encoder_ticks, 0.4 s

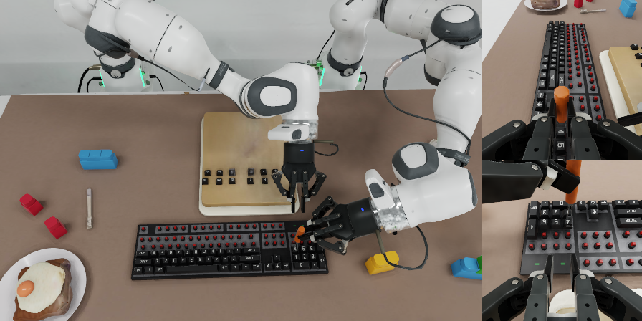R joints 15 54 49 -80 -97 119 98, 629 144 75, 74 -1 -67, -2 -100 0, 22. L joints 38 78 -80 -84 21 128 74, 718 139 116, 0 -84 -54, -100 -1 1, 14. Camera 1059 -31 876, -58 4 -81, 4 100 2
2213,2665,2607,1136,940,3405,3168,22,2481,2935,1141,1097,2285,3504,2895,14

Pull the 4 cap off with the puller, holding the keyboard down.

2255,2740,2584,1240,924,3422,3134,22,2479,2947,1148,1098,2287,3511,2907,0
